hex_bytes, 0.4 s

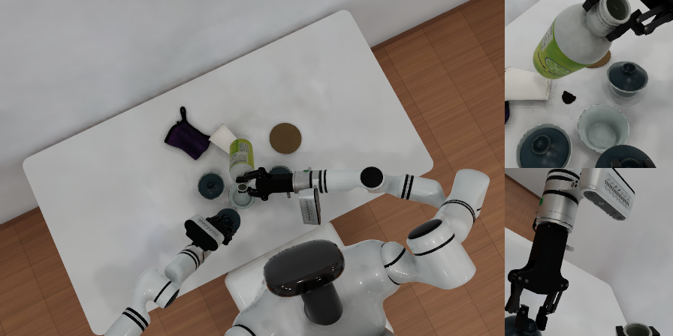R -29 1163 122, -96 28 -1, -20 -66 73, 26. L -77 1271 29, 39 79 47, 77 0 -64, 26. Camera 1402, 0 99 14, 100 0 0

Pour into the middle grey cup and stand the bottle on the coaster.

74E74A86D88B7F346EC01800800800800800800C2F
